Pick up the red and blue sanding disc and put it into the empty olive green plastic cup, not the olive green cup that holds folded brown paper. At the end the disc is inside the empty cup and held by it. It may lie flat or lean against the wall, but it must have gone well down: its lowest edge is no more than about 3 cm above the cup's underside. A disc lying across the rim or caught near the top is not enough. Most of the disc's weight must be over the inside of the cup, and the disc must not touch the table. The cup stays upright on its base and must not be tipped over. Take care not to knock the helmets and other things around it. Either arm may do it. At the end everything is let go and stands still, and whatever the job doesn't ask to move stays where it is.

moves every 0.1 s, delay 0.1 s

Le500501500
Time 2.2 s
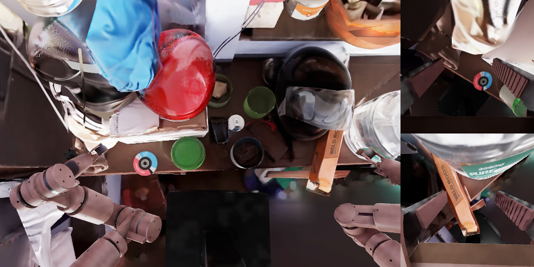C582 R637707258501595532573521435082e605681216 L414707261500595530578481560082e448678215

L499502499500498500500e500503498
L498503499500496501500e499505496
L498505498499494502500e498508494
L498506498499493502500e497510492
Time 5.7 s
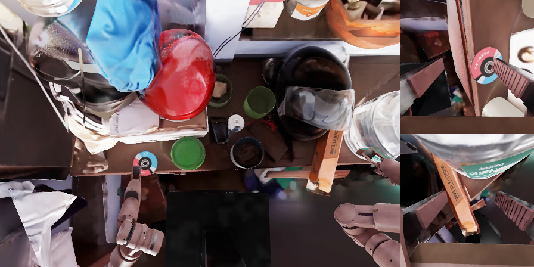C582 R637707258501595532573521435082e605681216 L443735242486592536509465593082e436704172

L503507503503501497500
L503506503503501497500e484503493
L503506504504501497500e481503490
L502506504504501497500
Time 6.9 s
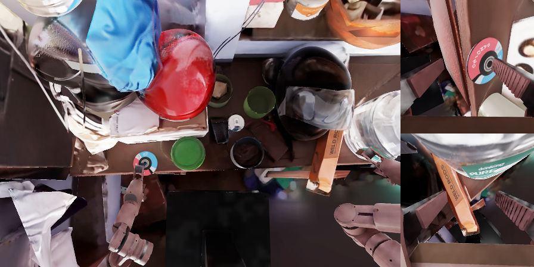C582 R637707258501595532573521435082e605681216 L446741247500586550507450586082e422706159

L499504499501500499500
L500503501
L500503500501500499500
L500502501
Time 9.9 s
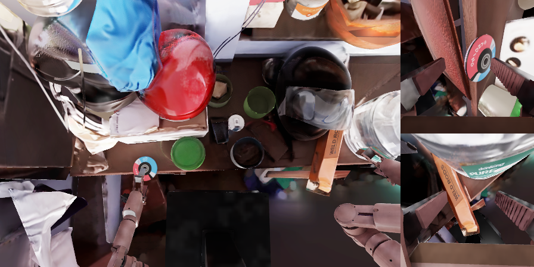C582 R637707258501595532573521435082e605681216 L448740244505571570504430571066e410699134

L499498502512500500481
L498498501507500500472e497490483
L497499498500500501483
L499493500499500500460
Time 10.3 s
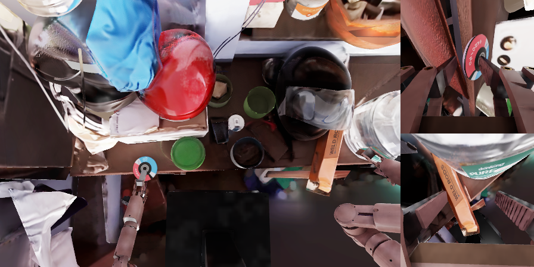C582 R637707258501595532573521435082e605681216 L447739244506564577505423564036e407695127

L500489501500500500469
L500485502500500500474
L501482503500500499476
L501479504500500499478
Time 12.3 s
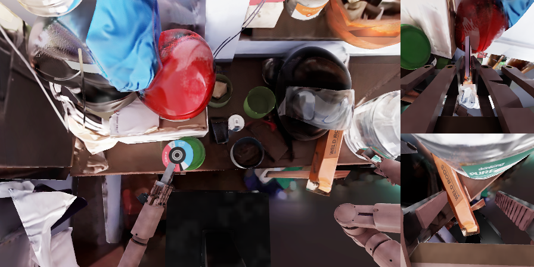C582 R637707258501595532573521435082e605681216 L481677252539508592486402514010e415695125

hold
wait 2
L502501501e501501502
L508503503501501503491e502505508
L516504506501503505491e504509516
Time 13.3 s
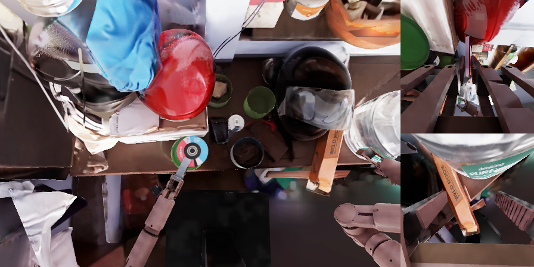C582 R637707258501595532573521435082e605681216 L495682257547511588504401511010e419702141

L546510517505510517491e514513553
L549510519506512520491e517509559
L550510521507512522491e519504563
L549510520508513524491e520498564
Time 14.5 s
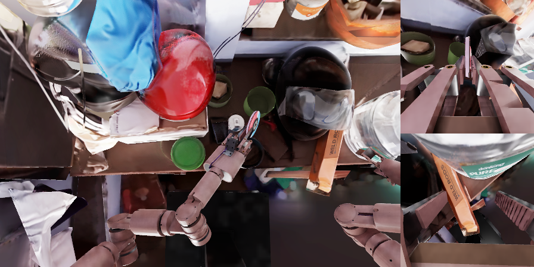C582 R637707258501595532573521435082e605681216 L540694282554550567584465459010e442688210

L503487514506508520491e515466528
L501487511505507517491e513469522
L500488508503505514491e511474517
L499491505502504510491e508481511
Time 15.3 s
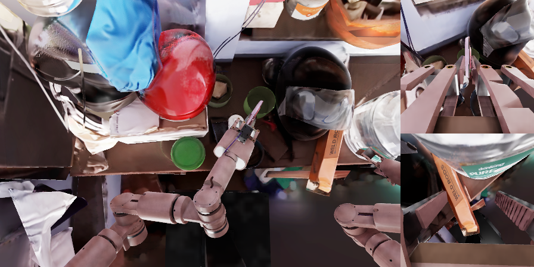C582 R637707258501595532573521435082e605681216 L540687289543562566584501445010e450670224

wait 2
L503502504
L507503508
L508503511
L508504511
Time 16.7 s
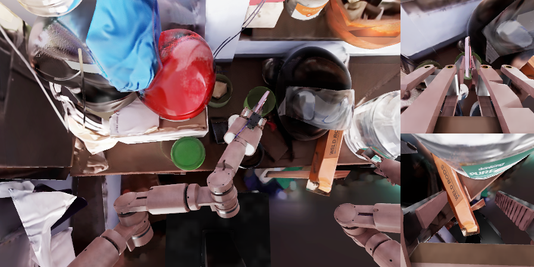C582 R637707258501595532573521435082e605681216 L548693299542562566584501445010e455665224

L504507506
L505510507
L505511507
L505510507
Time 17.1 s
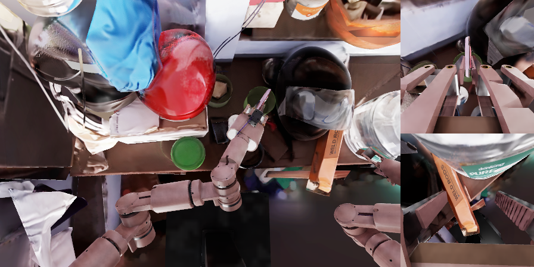C582 R637707258501595532573521435082e605681216 L550697302542562566584501445010e456664224

L503508506
L503509504
L502512504
L502513504
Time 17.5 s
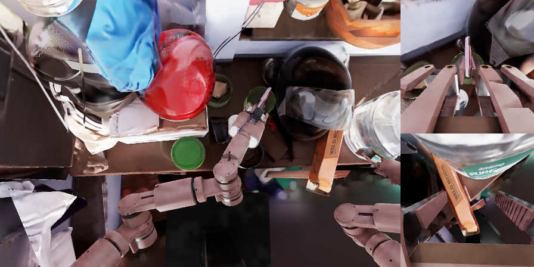C582 R637707258501595532573521435082e605681216 L551701304543562566584501445010e457664224

L503512503
L502513502
L501514502
L501514502
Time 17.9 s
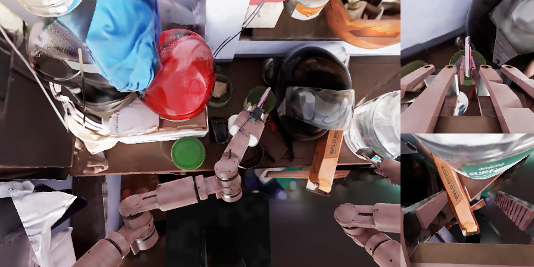C582 R637707258501595532573521435082e605681216 L552706306543562566584501445010e458664223

L501511501
L500512500
L500513499
L500513499
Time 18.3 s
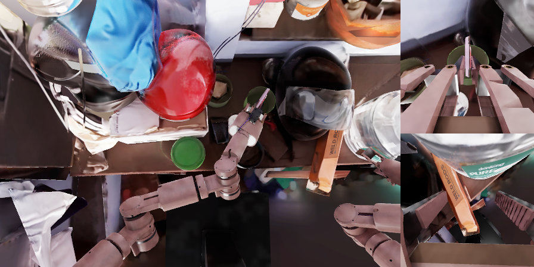C582 R637707258501595532573521435082e605681216 L552712306542562566584501445010e458666222

L500511500
L500512500
L500507500500501500516
L500501499500501500516
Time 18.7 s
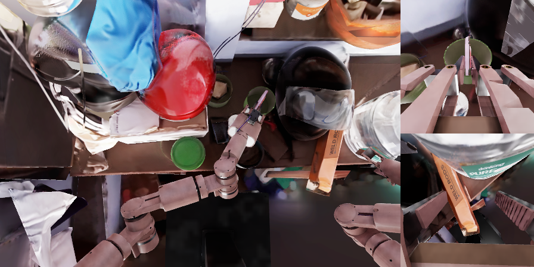C582 R637707258501595532573521435082e605681216 L552716306543562566584501445011e458667221

L500500500500500500513
hold
hold
hold
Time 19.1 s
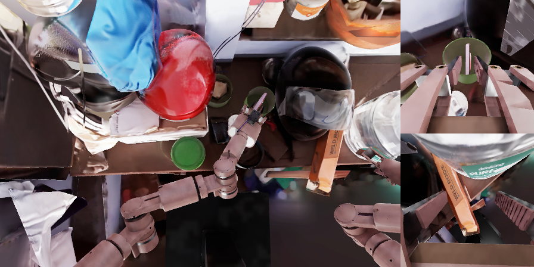C582 R637707258501595532573521435082e605681216 L553716306543562566583501445024e458667221

hold
L498496497
L496491495
L494485491
L492480487
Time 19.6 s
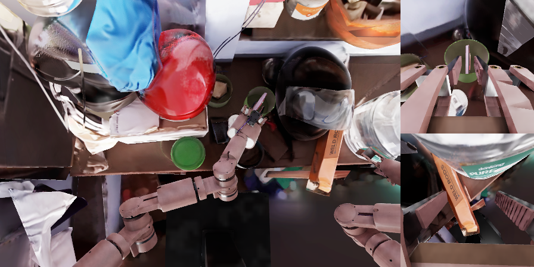C582 R637707258501595532573521435082e605681216 L551712303543562566583501445024e456668221

L489473484
L487468481
L487463481
L488460481
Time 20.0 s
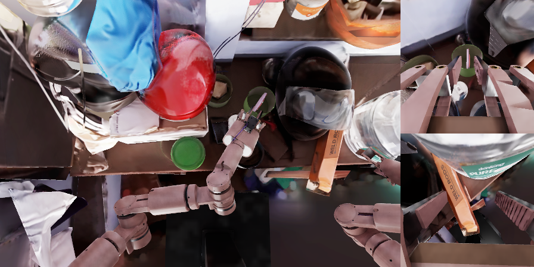C582 R637707258501595532573521435082e605681216 L547701297543562566583501445024e453670222

L491465485
L494470488
L497485495e504499498
L500496499e504502496
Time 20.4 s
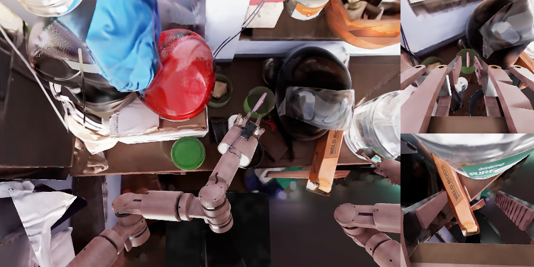C582 R637707258501595532573521435082e605681216 L543688291543562566583501445024e452669224

hold
hold
hold
hold
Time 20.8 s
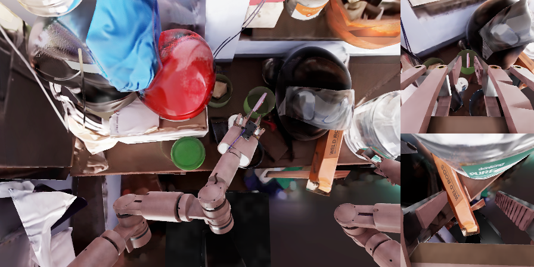C582 R637707258501595532573521435082e605681216 L543687291543562566583501445024e453669223

hold
hold
hold
hold
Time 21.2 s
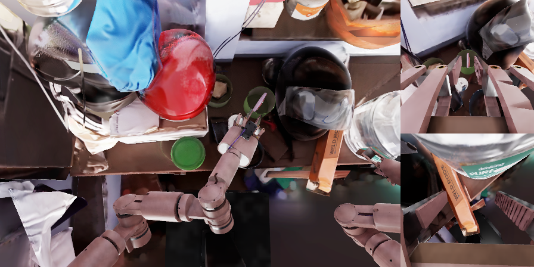C582 R637707258501595532573521435082e605681216 L543687291543562566583501445024e453669223

hold
hold
hold
hold
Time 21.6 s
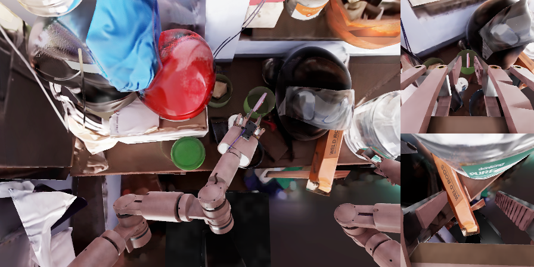C582 R637707258501595532573521435082e605681216 L543687291543562566583501445024e453669223

hold
hold
hold
hold
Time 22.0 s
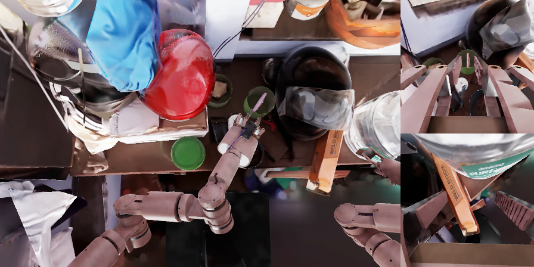C582 R637707258501595532573521435082e605681216 L543687291543562566583501445024e453669223

done
